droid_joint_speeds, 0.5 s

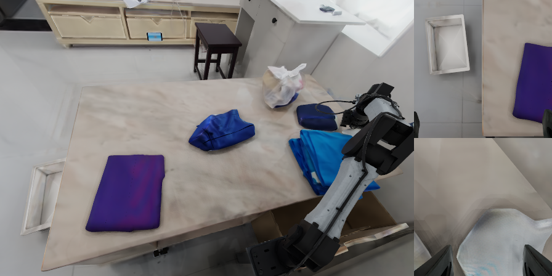R joints -53 152 138 -39 16 -18, 354 -835 501, 13 -63 -77, -67 -62 40, 55. L joints 14 77 98 -84 7 11, 275 336 756, 47 0 -88, 2 -100 1, 98. Camera 55 -1 1011, 54 -24 -80, -25 -96 12

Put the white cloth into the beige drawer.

[-0.01, 0.09, 0.01, 0.00, -0.01, -0.01, 0.43, 0.00, 0.00, 0.00, 0.00, 0.00, 0.00, 0.00]
